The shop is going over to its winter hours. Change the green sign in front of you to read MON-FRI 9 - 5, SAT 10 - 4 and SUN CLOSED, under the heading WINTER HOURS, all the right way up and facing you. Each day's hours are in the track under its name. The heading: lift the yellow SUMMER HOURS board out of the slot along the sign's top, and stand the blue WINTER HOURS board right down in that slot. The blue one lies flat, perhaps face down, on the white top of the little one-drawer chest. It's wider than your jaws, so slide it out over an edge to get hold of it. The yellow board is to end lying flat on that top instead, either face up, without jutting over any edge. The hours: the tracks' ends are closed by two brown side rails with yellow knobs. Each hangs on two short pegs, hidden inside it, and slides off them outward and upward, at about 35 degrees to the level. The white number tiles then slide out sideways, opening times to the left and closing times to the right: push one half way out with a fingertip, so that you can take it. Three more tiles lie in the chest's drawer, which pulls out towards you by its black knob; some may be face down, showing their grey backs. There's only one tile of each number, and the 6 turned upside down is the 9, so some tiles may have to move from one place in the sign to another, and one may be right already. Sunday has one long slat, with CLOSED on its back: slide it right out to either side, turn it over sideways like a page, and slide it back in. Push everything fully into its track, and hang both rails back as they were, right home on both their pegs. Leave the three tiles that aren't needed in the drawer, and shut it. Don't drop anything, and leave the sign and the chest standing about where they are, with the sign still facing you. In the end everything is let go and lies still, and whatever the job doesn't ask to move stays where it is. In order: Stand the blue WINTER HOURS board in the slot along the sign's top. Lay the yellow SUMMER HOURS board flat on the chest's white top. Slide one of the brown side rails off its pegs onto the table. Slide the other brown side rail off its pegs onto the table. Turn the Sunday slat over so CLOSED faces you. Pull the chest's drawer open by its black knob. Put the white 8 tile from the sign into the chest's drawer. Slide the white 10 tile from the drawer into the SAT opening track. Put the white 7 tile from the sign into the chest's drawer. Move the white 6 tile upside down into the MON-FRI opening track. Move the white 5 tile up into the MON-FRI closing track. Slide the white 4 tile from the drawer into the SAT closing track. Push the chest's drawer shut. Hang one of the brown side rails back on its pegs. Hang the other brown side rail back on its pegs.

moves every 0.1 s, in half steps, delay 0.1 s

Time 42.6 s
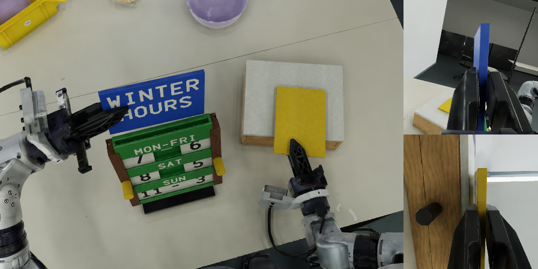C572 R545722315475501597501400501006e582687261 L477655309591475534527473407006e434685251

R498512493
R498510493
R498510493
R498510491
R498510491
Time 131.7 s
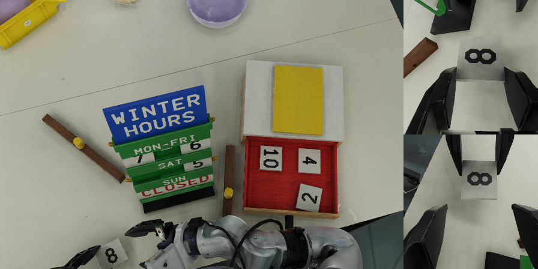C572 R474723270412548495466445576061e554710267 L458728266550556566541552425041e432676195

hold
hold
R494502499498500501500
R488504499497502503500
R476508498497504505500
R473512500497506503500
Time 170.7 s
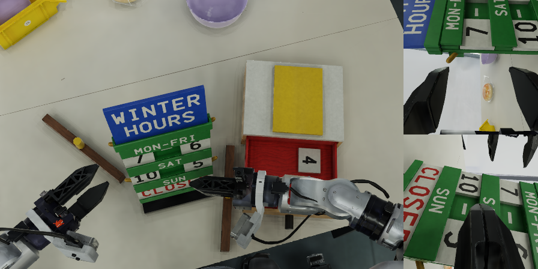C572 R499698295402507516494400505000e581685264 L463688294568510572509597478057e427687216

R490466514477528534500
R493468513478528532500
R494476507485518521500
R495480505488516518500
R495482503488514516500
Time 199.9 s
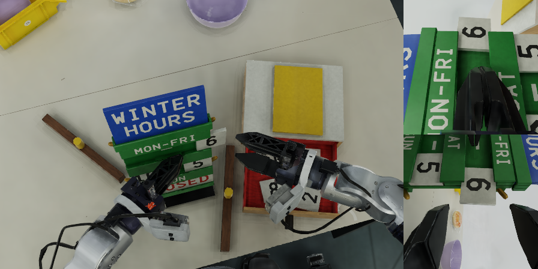C572 R518688306408509537498402518057e587675254 L492689302560513579507597479000e433700232

L491492486
L493494486
L496494491
L501492496
L502496499
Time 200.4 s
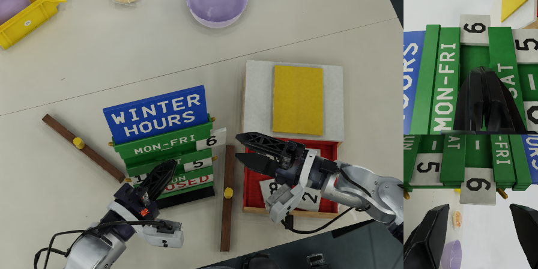C572 R518688306408509537498402518057e587676254 L490688300560513579506598480000e432699229

L502498499
hold
L502498499
hold
R490500506500498502500 L493494496
R481502510 L483490492
R468508515498496501500 L468480486
R461518517494496501500 L459468482500502498500
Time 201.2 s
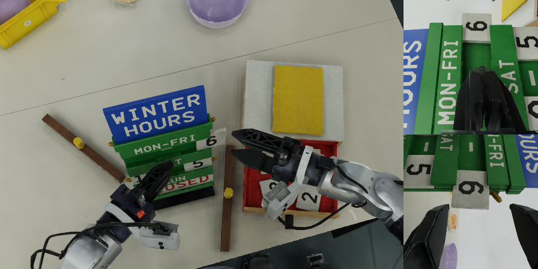C572 R514687308407506536500401517057e586678257 L488687298560513579506598479000e431698226

R464520514 L449480479
R475524510495500497500 L444496478
R488520505497502495500 L450516484503500497500
R493510502 L464520489
R497506497500498498460 L480514497
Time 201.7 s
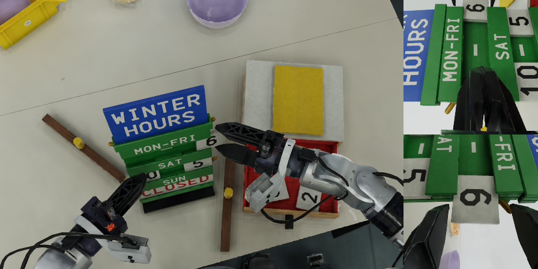C572 R510689310407507536500402519057e583682261 L478688293561512578508597479000e430695216

R495502495500498498460 L490508500
R495500495500498498460 L495502503
R497500497500498498460 L495502503
R497500497500498500460 L495502503
R499502498500498500460 L495502503
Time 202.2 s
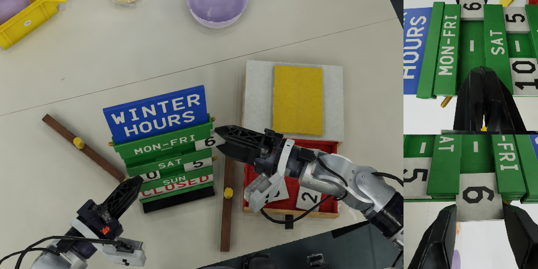C572 R509689310407507535499402519041e583682261 L477689293561511578507598480000e430695214

R508502500 L496502501
R520502503 L496502501
R535500507
R545500509
R550506489493498496490
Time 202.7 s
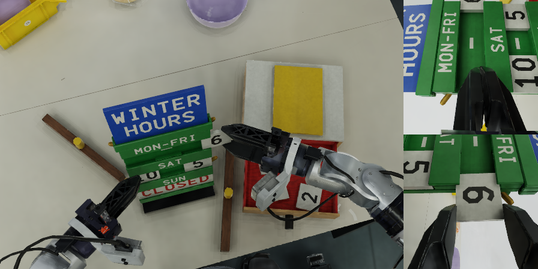C572 R514689311407507535500402518041e584679259 L477689294561512578507598480000e430695214

R552512472487498495490
R545520457475496492490
R537518458469494492490
R529528456463492491490
R529534456462492489490e501468488
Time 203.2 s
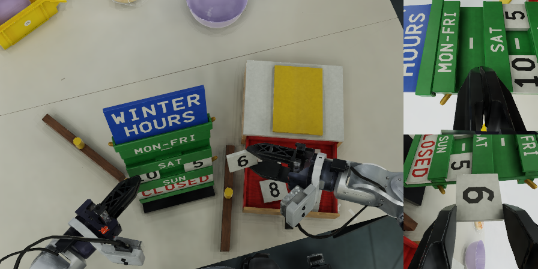C572 R524697301407524527488409539041e587670254 L477689293561512578507598480000e430695214

R521538458460494486490
R512540458460494486490
R498544458458494486490
R489552454454494485490
R478556456453496482490
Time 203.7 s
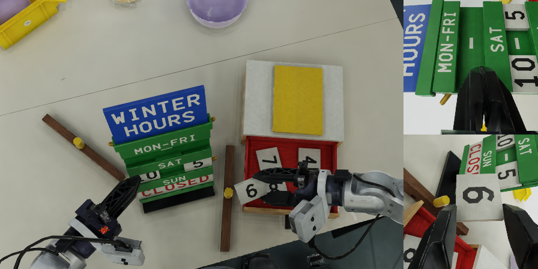C572 R526707292409541512474425561041e586668254 L477689293561512578507598480000e430695214

R472562454451498482490
R462562454451498482490
R454562452451496480490
R467546465463498483490
R463544466465498483490
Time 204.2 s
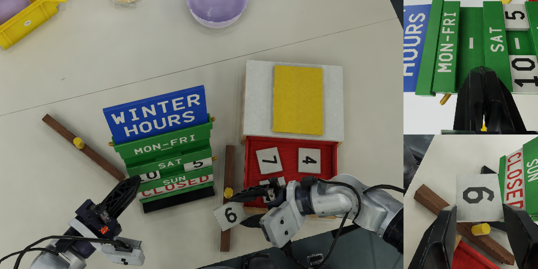C572 R516717284414551494464449578041e585677258 L477689293561512578507598480000e430695214

R454544468467498484490
R448540467468496488490
R448546467467498484490
R444546468467496484490
R434544466467496484490
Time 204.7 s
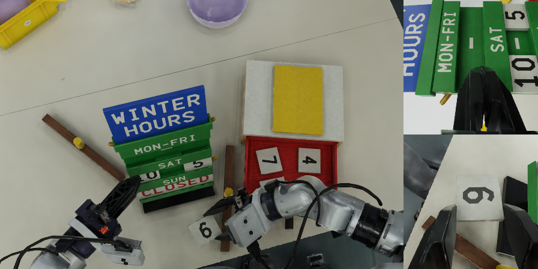C572 R504724278419555480458469585041e578689265 L477689293561512578507598480000e430695214

R462536476477498484490
R464536479477498484490
R460534480477498486490
R450532478476496488490
R463532481481498487490
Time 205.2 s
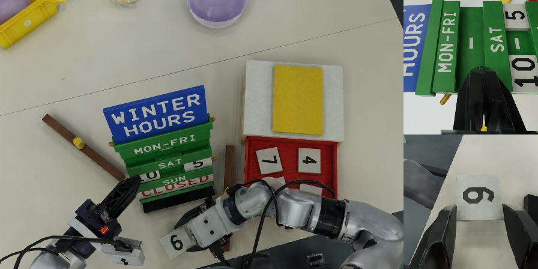C572 R492730274424557469454487588041e567697272 L477689293561512578507598480000e430695214

R475522486486498490490
R482522488489498493490
R488522491493498496490
R490520491494498499490
R491518494496498499490
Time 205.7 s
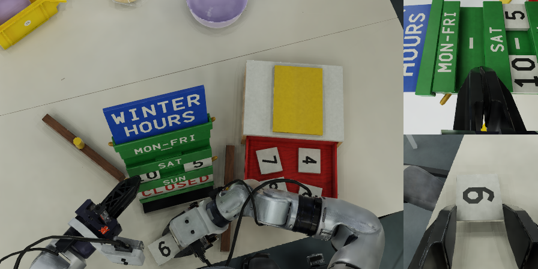C572 R488735272427558464453496588041e561701273 L477689293561512578507598480000e430695214

R491516494
R492514492
R496514493
R498514493
R497510495
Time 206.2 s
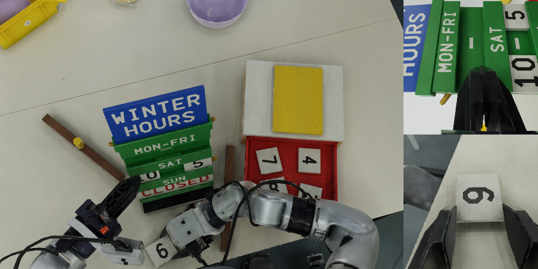C572 R488738272427558463453498588041e560702273 L477689293561512578507598480000e430695214

R497504495
R497502495
R498500493
R498500493
R498500493
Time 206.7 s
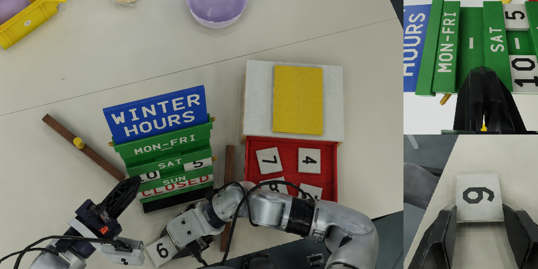C572 R487739272427558463453498588041e559702273 L477689293561512578507598480000e430695214

R497498495
R499500496
hold
hold
hold
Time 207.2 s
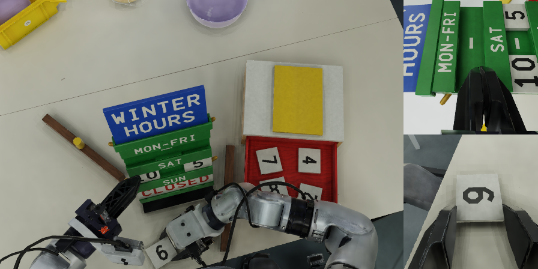C572 R487739271428558462452498588041e559703273 L477689293561512578507598480000e430695214

hold
R500500500498500500517
R500500500498500500517
R500500502498500500515
hold
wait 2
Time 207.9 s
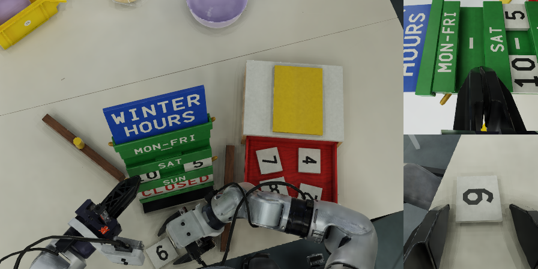C572 R487739271428558462453498588057e559702273 L477689293561512578507598480000e430695214

hold
R503492503
R509486506
R518474511502500499500
R525468514503500495500
R520470511508500483500
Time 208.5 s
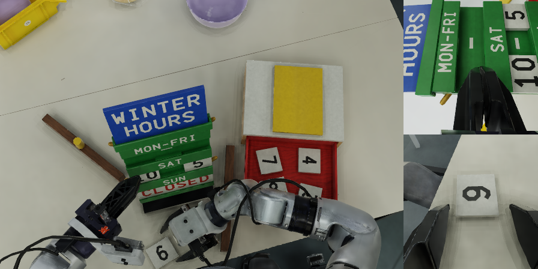C572 R490736273429560463452497588057e560700275 L477689293561512578507598480000e430695214

R513478505512502476500
R508486500516502469500
R512494501519502463500
R512498501517502465500
R513500499513502470500
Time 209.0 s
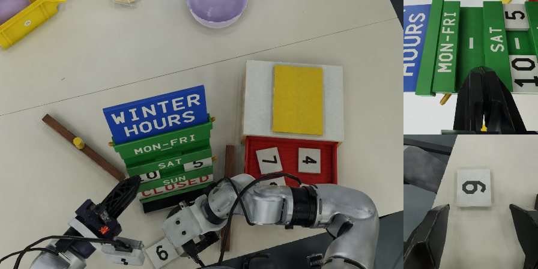C572 R491730274443577471450495586057e557695280 L477689293561512578507598480000e430695214

R511504498507504481500
R506504499502504490500
R504504501
hold
hold
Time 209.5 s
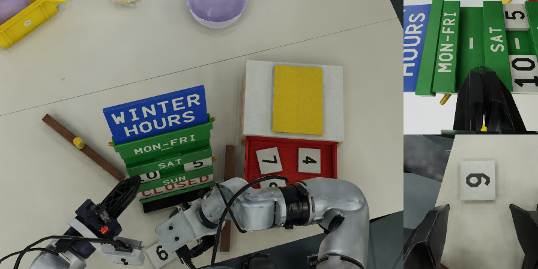C572 R492730274449582474451497587057e553693283 L477689293561512578507598480000e430695213

hold
R496506499 L491500496
R493510496 L482502491
R487522493500498498500 L455504483499502498500
R485532492 L436502474
